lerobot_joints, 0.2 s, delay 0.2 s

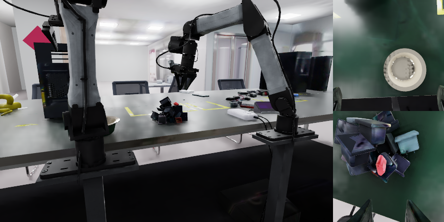R joints 33 113 105 -73 -4 15, 337 -74 159, 9 14 -99, 33 -94 -11, 35. L joints 13 78 98 -83 7 11, 280 355 311, 46 -1 -89, 0 -100 1, 98. Camera -446 277 237, 92 -32 -22, -33 -94 0
{"right_j1.pos": 33.3, "right_j2.pos": 113.3, "right_j3.pos": 105.3, "right_j4.pos": -73.3, "right_j5.pos": -4.1, "right_j6.pos": 14.8, "right_grip.pos": 36, "left_j1.pos": 13.3, "left_j2.pos": 78.0, "left_j3.pos": 97.8, "left_j4.pos": -83.3, "left_j5.pos": 6.8, "left_j6.pos": 11.2, "left_grip.pos": 100}

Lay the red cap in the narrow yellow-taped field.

{"right_j1.pos": 33.8, "right_j2.pos": 113.7, "right_j3.pos": 107.1, "right_j4.pos": -72.8, "right_j5.pos": -5.0, "right_j6.pos": 15.5, "right_grip.pos": 35, "left_j1.pos": 13.3, "left_j2.pos": 78.0, "left_j3.pos": 97.8, "left_j4.pos": -83.3, "left_j5.pos": 6.8, "left_j6.pos": 11.2, "left_grip.pos": 100}
